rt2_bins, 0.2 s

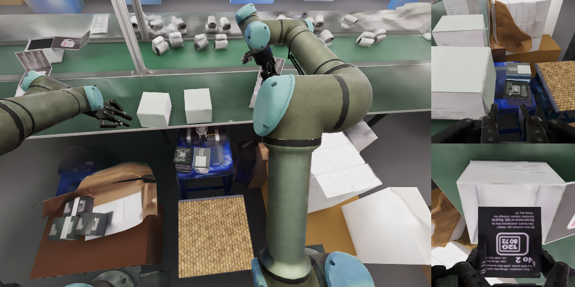R 743 -350 139, -22 -53 -82, 92 -38 0, 75. L 602 300 83, -8 -77 -64, -99 11 0, 30. Camera 74 9 737, 51 -8 -86, -10 -99 4

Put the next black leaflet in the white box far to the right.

0 132 134 91 128 128 128 66 128 128 128 128 128 128 169
